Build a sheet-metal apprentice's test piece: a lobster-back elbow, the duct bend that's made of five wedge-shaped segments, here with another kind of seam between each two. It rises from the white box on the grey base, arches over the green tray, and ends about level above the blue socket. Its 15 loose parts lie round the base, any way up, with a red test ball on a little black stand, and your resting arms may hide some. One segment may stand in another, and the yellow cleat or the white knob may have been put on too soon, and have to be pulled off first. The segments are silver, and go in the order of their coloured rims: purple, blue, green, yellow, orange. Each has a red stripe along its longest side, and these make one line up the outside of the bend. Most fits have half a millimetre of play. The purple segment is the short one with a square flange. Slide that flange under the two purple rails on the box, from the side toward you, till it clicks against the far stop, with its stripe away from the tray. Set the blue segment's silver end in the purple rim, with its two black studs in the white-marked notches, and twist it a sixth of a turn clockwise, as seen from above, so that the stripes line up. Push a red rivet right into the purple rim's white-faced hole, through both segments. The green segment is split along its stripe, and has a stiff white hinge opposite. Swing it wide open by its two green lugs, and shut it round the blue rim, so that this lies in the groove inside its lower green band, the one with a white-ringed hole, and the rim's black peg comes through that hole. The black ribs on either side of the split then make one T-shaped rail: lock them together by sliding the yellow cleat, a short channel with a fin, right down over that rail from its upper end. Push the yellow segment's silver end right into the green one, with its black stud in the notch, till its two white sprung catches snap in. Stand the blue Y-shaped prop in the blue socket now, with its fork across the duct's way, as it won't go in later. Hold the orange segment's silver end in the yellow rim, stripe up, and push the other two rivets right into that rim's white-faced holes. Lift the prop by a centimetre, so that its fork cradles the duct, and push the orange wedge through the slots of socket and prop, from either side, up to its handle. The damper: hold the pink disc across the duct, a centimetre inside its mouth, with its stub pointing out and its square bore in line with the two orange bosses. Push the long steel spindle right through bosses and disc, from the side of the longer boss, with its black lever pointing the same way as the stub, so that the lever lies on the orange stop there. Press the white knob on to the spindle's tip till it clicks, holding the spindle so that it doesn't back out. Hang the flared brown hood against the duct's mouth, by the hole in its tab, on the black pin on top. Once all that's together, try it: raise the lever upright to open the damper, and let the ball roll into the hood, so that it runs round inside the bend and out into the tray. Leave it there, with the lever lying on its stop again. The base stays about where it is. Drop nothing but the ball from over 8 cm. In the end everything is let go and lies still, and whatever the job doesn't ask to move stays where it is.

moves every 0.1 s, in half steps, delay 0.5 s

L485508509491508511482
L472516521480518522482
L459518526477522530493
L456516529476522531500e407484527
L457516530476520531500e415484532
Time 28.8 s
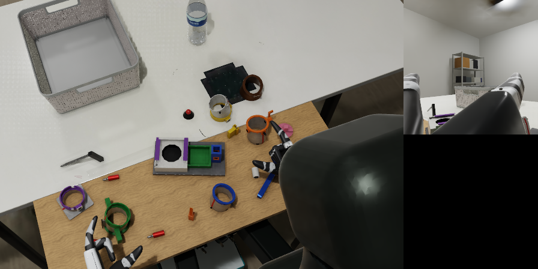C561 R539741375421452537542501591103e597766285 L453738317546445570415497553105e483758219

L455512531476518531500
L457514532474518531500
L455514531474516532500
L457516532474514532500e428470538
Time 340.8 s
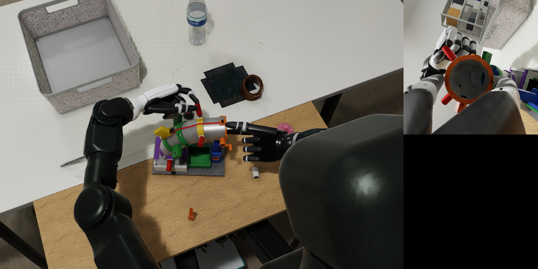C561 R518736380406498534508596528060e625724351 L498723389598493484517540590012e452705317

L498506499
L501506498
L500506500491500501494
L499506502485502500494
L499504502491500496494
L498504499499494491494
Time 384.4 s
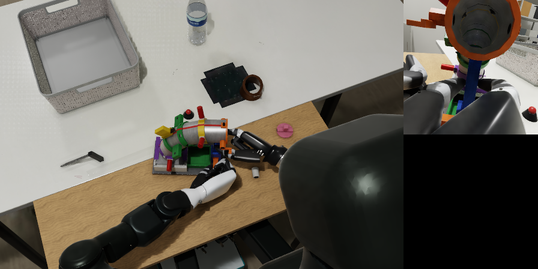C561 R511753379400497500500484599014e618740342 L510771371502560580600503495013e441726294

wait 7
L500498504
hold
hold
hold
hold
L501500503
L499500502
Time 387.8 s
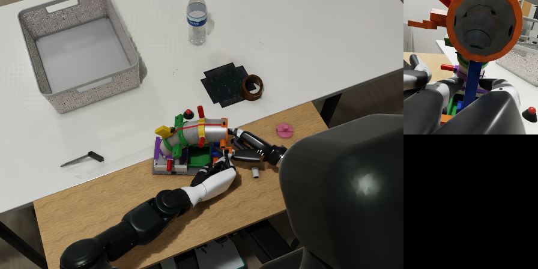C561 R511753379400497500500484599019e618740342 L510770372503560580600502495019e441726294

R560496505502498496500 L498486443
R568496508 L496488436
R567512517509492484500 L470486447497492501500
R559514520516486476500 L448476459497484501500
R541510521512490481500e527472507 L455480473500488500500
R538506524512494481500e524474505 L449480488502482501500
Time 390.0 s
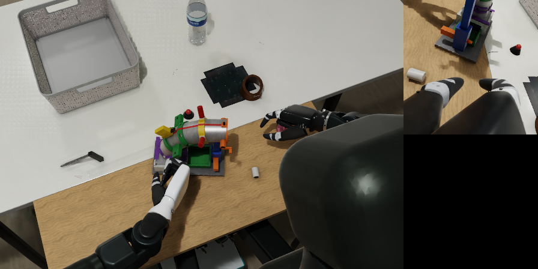C561 R546759393419557490473477593019e638712349 L471755362455560566582498558019e427721277

R541518526488520476500 L450496523495460496500e518496540
R528532520489516480500 L453496524494460493500e520494545
R514514523499508487500 L456496527493462495500
R498482527506502496500e481458520 L458498528493462495500
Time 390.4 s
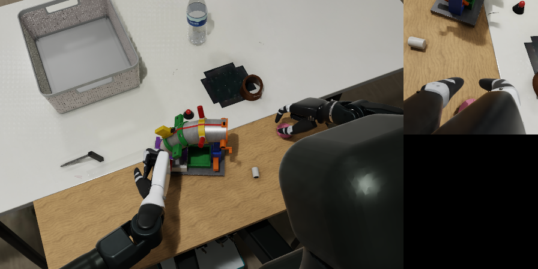C561 R556761398433574494476486596019e639705352 L459754364441562552565497576020e428722279

R491480516e489470511 L459502531492462494500
R500492506 L461504532490462492500
R498496504 L465508533490462492500
L468508535490462494500
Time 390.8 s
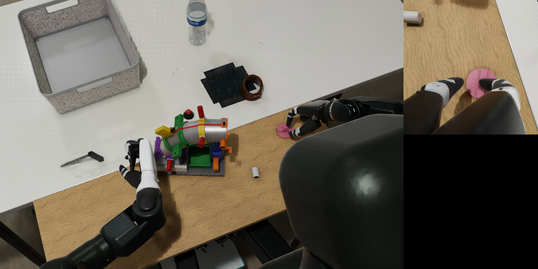C561 R564769399446584493485499599019e636697356 L449754367432566531541500591020e432722285

Re493480508 L477516534488464493500
Re490476509 L486516535488468493500
R498494504 L493512527492478494500
R496492505 L497510518495486496500
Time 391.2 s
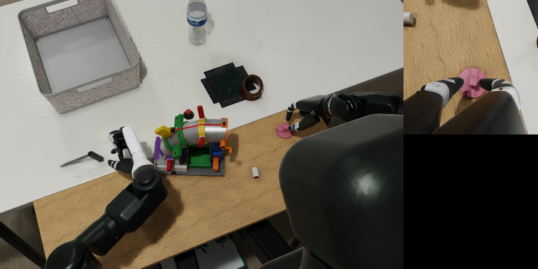C561 R563766402446584495486497599019e634692359 L440756371430571507515506599020e438722294

L497514512495490496500e519486523
R503506497e491478507 L494516508494492498500e514486519
R502504496e487474510 L494508510
R500494504 L496508509498496499500
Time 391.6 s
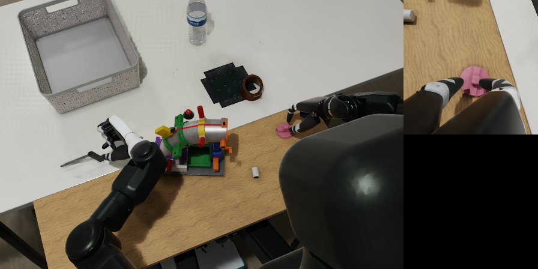C561 R563767402447584494486498599019e633690359 L434760377434574485492514599020e446721304

R495490507 L497512507496494498500
L497512507496494498500
R503506497e486478507 L500508506
R503504497e488478508 L501504503
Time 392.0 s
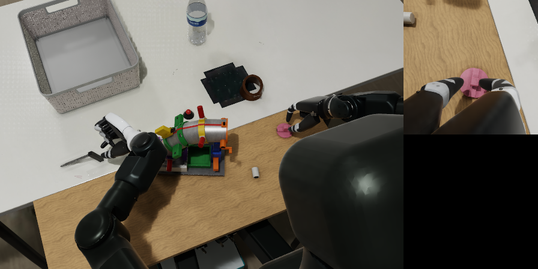C561 R564768401447585494486498599019e632688360 L432763379437574478485517597020e451719309

R498496504
R492494503
R502504496
R503506497
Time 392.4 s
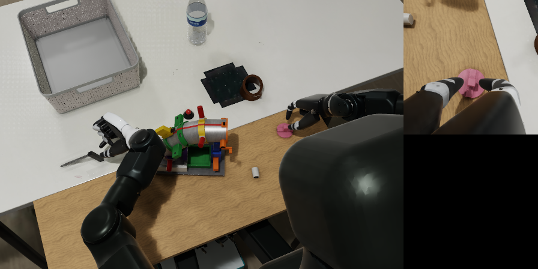C561 R563766402446584495486497599019e631686360 L431765380438574474482519597020e453719310

R503504497
hold
hold
hold
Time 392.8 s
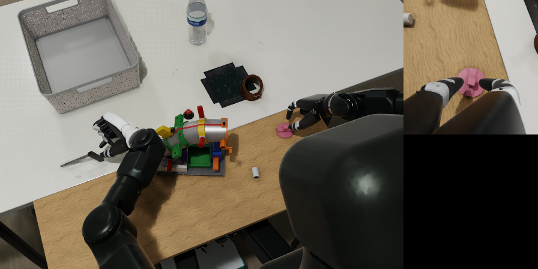C561 R563766403446584495486497599019e630684361 L431766380438574474482519597020e453719311

R497510501 L490504498
R496520500 L481508494
R494524498 L476510490501498498500
R496522494 L480508492
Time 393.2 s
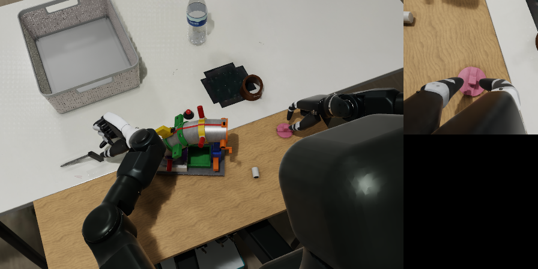C561 R564766402446584495486497599019e630684361 L431766380439574474482519597020e453719311

R498520495e481494509 L480510490
R499520497e478492511 L484510491
R496516500 L482510491
R488510504 L481510492
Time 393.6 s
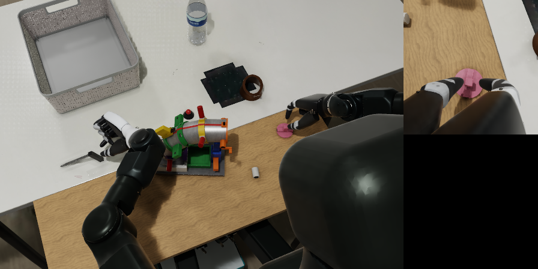C561 R563767403446584496486496599019e629684362 L431766381439575475483518597020e453719311

R494514500 L481508492
R498512499e487498505 L487504495
R500508496e490494504 L492504494
L495502496
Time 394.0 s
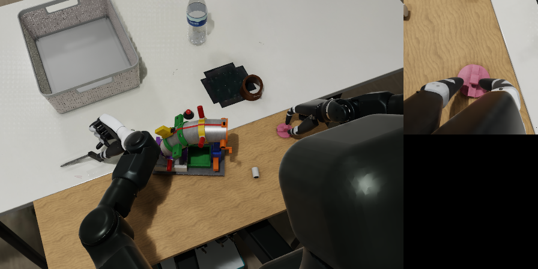C561 R563772402446584495486497599019e626685363 L428768380439575475483518597020e452719309

R494494504 L495502496
R497498501 L495502496
L497500497
L496500498
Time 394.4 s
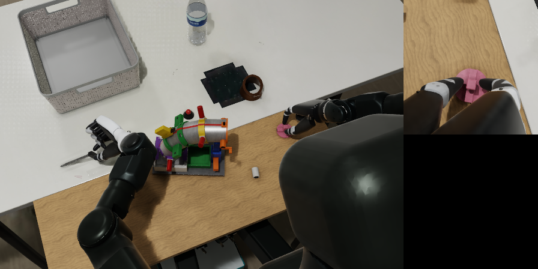C561 R562774402446584495486497599019e624685364 L426769379439575475483518597020e451719309

hold
hold
hold
R500500500500502500476 L500500500500500500476
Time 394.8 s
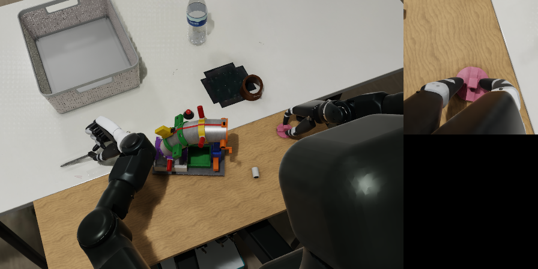C561 R562774402447584495486497599019e624685364 L426769379439575475483519597020e451719309

R500500500500502500476 L500500500500500500476
R501500503500500500494 L500500500500500500493
R502500501501500498494 L500500500500500500494
R500500500501500498494 L502500501500500500494
R500500500 L500500500500500500494
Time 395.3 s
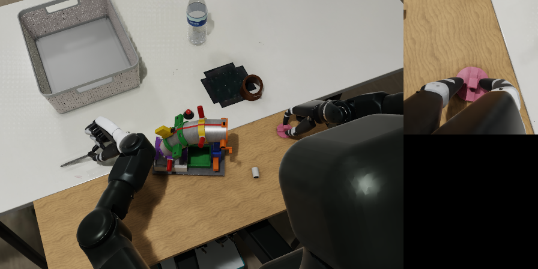C561 R562774402446584495487497599011e624685364 L426769379439575475483519597011e451719308

hold
hold
hold
hold
R499462497499500502494 L505456498
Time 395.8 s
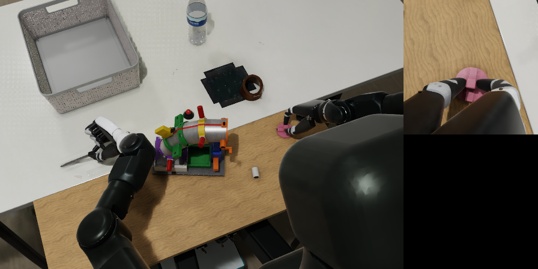C561 R562774403446584496487497599011e624684364 L426769379439575475483519597011e450719308

R496422494498502504494 L508410497
R490426498496504516494 L513396499505508493494
R491448505494508526494 L520402499512518487494
R497480497492506525494 L514430493509516489494
R504496491489508521494e516504492 L514438486507516488494e446446474
R500494489486510524494e516508492 L524436484509520484494e442436472
R497492492490508520494 L517430490511518489494
